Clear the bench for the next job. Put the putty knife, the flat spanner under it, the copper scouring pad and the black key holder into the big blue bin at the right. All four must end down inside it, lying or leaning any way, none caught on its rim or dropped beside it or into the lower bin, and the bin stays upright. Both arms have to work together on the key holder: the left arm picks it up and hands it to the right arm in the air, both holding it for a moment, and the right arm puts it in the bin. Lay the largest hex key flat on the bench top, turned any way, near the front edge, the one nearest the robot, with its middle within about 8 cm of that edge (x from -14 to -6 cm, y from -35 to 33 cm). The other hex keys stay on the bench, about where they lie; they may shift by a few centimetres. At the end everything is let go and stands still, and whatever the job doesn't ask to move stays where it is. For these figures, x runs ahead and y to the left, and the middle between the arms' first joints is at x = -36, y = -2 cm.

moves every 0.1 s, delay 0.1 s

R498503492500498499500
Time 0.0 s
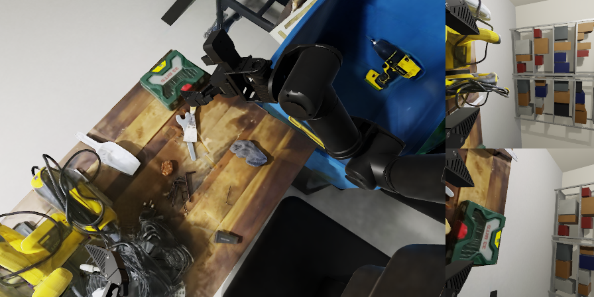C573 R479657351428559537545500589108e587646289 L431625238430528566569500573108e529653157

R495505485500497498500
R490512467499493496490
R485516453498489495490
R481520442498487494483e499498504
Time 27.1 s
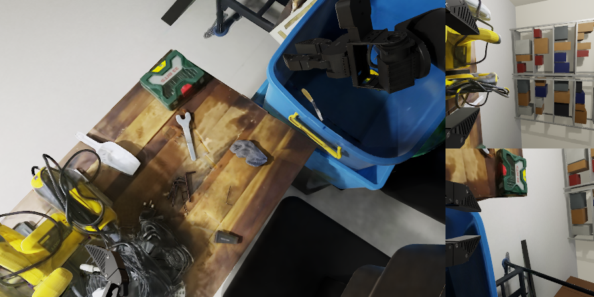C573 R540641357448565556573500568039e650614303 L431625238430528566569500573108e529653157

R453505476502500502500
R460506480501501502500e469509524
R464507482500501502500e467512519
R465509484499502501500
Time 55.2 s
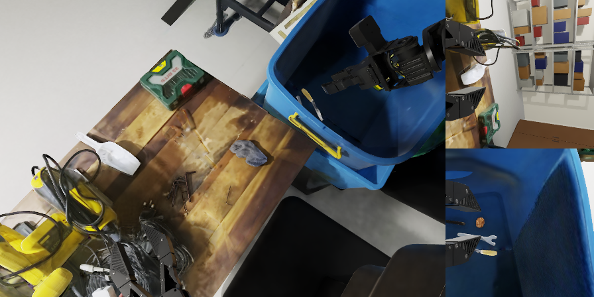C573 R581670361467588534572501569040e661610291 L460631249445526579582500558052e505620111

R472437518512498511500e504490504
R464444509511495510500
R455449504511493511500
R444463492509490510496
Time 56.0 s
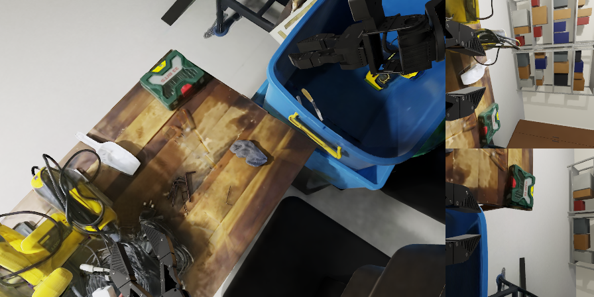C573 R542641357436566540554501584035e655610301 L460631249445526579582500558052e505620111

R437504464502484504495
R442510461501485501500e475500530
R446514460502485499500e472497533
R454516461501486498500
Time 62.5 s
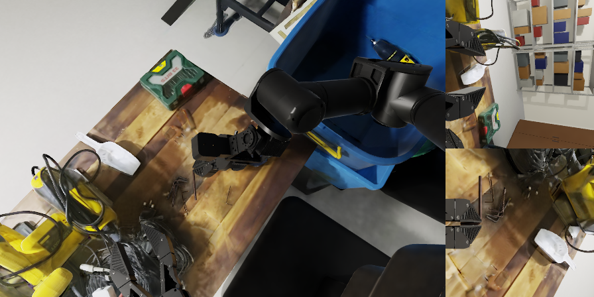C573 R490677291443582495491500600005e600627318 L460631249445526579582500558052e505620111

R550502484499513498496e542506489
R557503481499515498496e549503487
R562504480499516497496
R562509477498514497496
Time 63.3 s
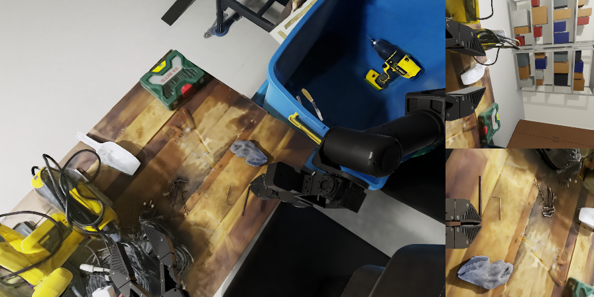C573 R525681280448584514525500597005e631629307 L460631249445526579582500558052e505620111

R509519494
R505514497
R504510498
R503506499500500500522
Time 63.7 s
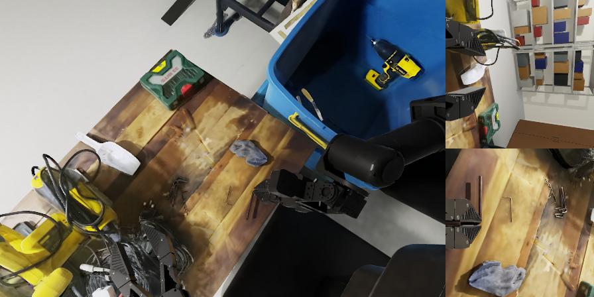C573 R528687278449585514526500597005e634628305 L460631249445526579582500558052e505620111

R502504499500500500522
R502503499500500500519
R501502500500500500508
hold
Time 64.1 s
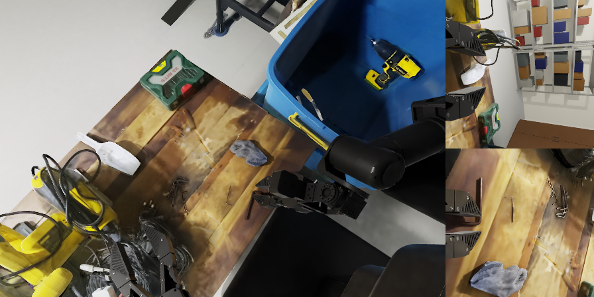C573 R529688278448584514526500597025e635628304 L460631249445526579582500558052e505620111

hold
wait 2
R500494500
R501488501
R499469505
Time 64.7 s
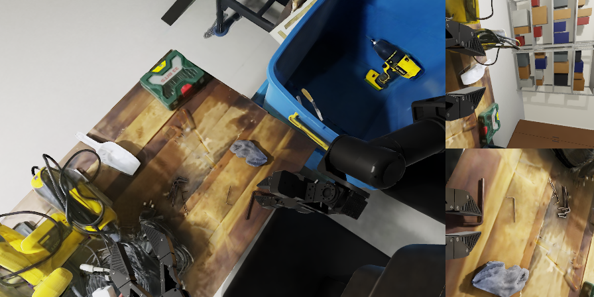C573 R529688278449585514526500597026e635627305 L460631249445526579582500558052e505620111

R499456509501500503500
R494450521503500510500
R495453530504500513500
R500465527505500511500
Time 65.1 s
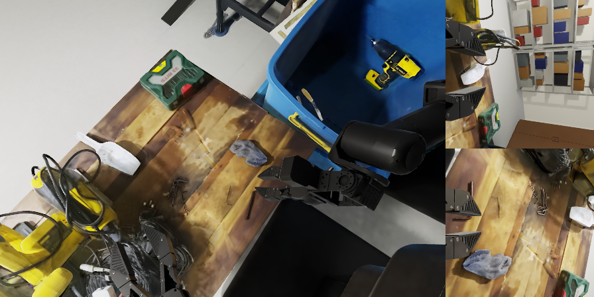C573 R528671283442580514526501597026e637620311 L460631249445526579582500558052e505620111

R501475521504500508500
R503485512502499505500
R502489511502499504500
R502493506
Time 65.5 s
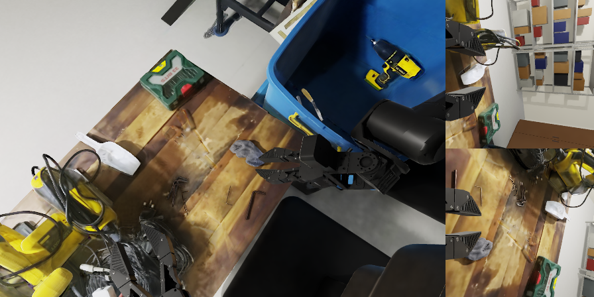C573 R527661291433572518525500597026e645604317 L460631249445526579582500558052e505620111

R501496504501500501500
R500497501
hold
hold
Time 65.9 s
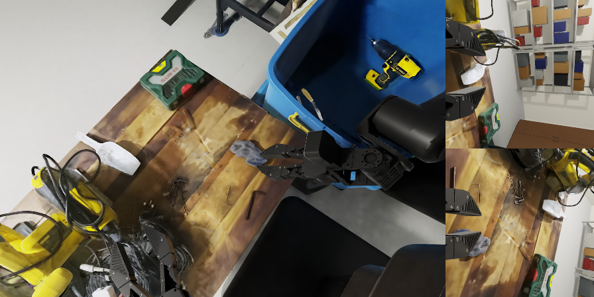C573 R528660293432571518525500597026e647601317 L460631249445526579582500558052e505620111

hold
hold
hold
hold
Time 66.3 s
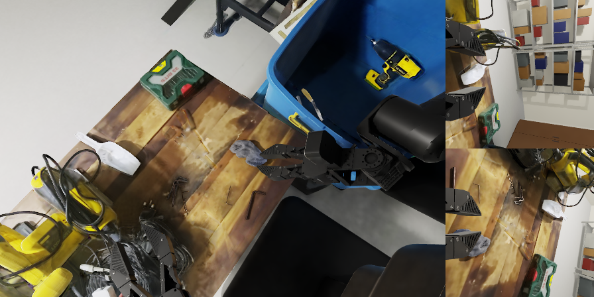C573 R528660293432571518525500597026e647601317 L460631249445526579582500558052e505620111

hold
hold
hold
hold
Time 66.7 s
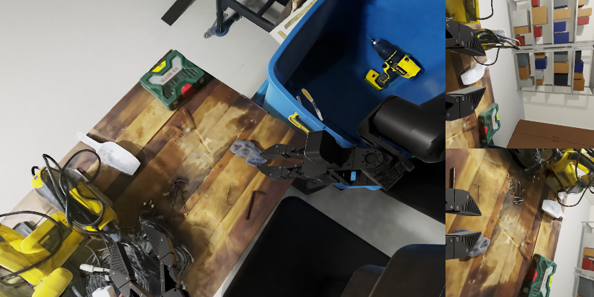C573 R528660293432571518525500597026e647601317 L460631249445526579582500558052e505620111

hold
hold
hold
hold
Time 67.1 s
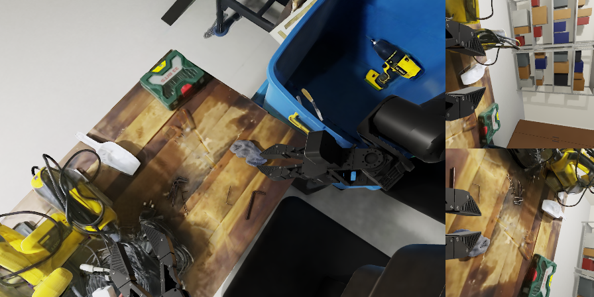C573 R528660293432571518525500597026e647601317 L460631249445526579582500558052e505620111

done
